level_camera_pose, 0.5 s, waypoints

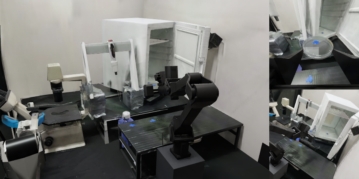R 116 418 1082, -29 35 89, 95 1 31, 81. Camera 576, 0 36 93, 100 0 0
R529604520471535589595501531081

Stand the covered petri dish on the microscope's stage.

R481608499439535570575500566068
